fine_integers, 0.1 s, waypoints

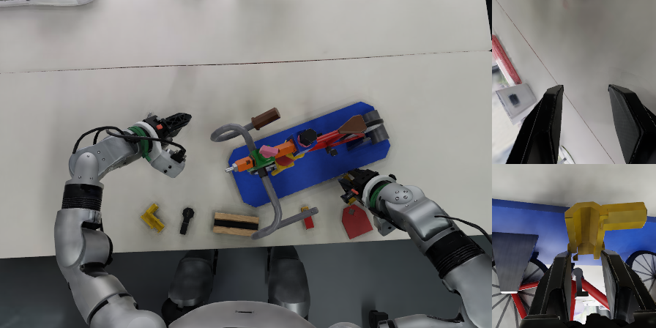R 272 -191 69, 37 34 -86, -62 78 4, 20. L 378 136 50, 50 -57 -66, -32 58 -75, 32. Camera 176 -7 862, 15 2 -99, 3 -100 -1
27206,-19058,6861,-8575,25006,2810,1974,37844,13646,5048,-7368,24749,-10647,3173

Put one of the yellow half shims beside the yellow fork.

29014,-18146,6172,-8492,24727,2312,0,38507,14088,5087,-6354,24960,-9759,3176
